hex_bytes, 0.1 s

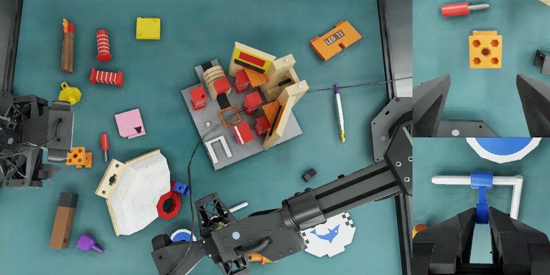R 51 750 -39, 1 100 -1, -40 1 92, 11. L -261 668 117, 25 97 0, 3 0 -100, 59. Camera 784, 3 98 21, 100 -3 0

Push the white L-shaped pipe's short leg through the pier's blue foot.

7FE7FB77C7F47F778EFFF80080080080080080031E
